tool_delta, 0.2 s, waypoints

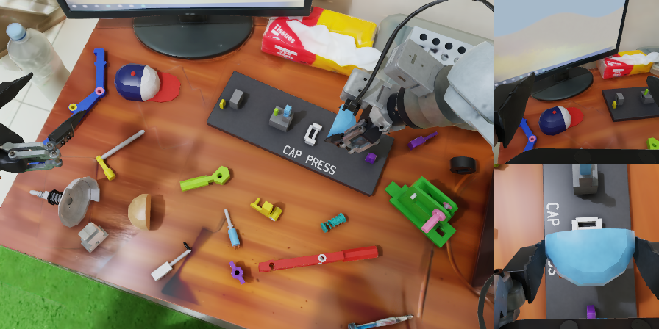R 152 735 309, -44 87 20, 44 1 90, 64. L -252 558 280, 54 25 80, 83 -2 -56, 92. Camera 842, 0 95 31, 100 0 0

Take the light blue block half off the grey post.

R478498516497499499459
